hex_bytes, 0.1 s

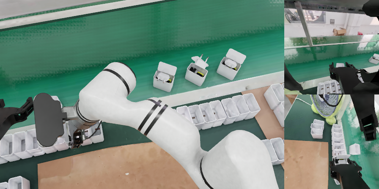R -186 646 249, -41 90 12, -22 -23 95, 61. L -296 545 277, -4 57 82, 100 -2 6, 62. Camera 706, 0 87 48, 100 0 0

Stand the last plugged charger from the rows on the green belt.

7FF7F5808800800800000800800800800800800000
